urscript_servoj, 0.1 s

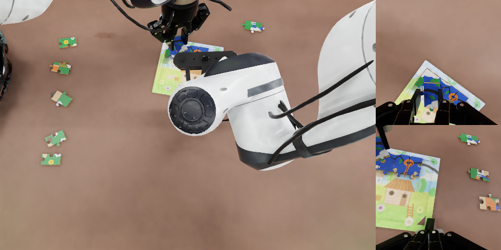R joints 48 29 8 -123 -59 144 106, 361 -87 19, 44 -15 -88, -1 -99 16, 0. L joints -49 47 1 -81 -1 124 -75, 482 3 54, -5 4 -100, 46 -89 -6, 30. Camera -4 -24 866, 33 0 -94, 3 -100 1
servoj([0.8446, 0.5045, 0.1399, -2.1483, -1.0341, 2.5157, 1.8587]) # right
rq_move(255) # right
servoj([-0.8573, 0.8232, 0.0172, -1.4074, -0.0256, 2.1629, -1.3084]) # left
rq_move(170) # left

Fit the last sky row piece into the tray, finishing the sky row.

servoj([-0.8773, 0.9245, -0.0202, -1.2416, 0.0528, 2.1068, -1.0977]) # left
rq_move(198) # left
